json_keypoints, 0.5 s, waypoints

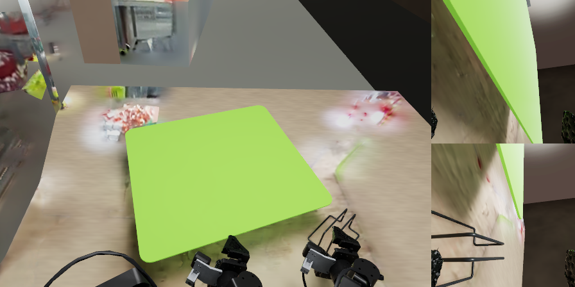R 341 -380 137, 98 -7 -18, 16 -22 96, 93. L 311 -83 140, 98 -2 -21, 20 -28 94, 94. Camera -156 -4 906, 77 -6 -64, -4 -100 4
{"right": {"points": [223.7, -372.3, 158.9, 332.3, -367.5, 82.8, 350.7, -392.9, 191.2]}, "left": {"points": [194.1, -80.8, 166.0, 322.7, -99.7, 193.7, 300.0, -67.3, 86.8]}}

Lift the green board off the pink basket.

{"right": {"points": [278.9, -369.0, 158.4, 385.8, -359.5, 80.1, 407.2, -362.3, 192.1]}, "left": {"points": [215.8, -123.6, 152.2, 339.6, -115.8, 200.0, 330.5, -109.6, 86.5]}}
